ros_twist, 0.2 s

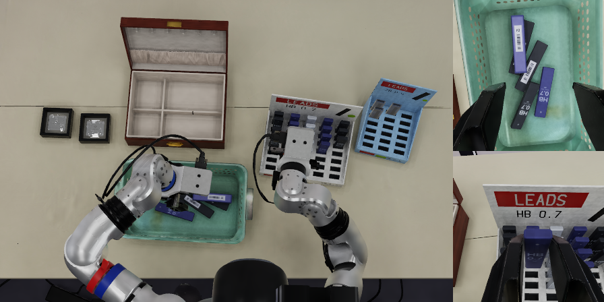R 389 -97 177, 89 -10 -44, -11 -99 0, 19. L 266 122 128, -6 -37 -93, -99 11 2, 56. Camera 1 35 1367, 28 1 -96, 3 -100 0

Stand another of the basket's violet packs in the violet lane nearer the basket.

right_twist: {linear: {x: 0.008, y: -0.002, z: -0.130}, angular: {x: -0.01, y: 0.00, z: -0.01}}
right_gripper: {position: 0.006}
left_twist: {linear: {x: 0.033, y: -0.099, z: -0.125}, angular: {x: 0.45, y: 0.15, z: 0.12}}
left_gripper: {position: 0.034}
